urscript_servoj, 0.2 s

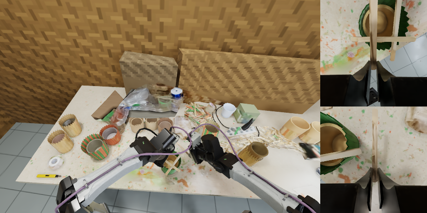R joints 32 79 51 -16 -9 -7, 300 -101 125, 53 50 -68, 67 -74 -2, 9. L joints -48 88 83 -57 -4 -11, 235 59 187, 36 -29 -88, -60 -80 2, 10. Camera -43 65 870, 68 1 -73, 4 -100 2
servoj([0.5519, 1.3753, 0.8958, -0.2825, -0.1493, -0.1183]) # right
rq_move(230) # right
servoj([-0.8368, 1.5391, 1.4459, -0.9951, -0.0735, -0.1846]) # left
rq_move(226) # left

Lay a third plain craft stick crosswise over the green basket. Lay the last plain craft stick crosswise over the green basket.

rq_move(255) # right
servoj([-0.8355, 1.5421, 1.4418, -0.9878, -0.0718, -0.1821]) # left
rq_move(255) # left
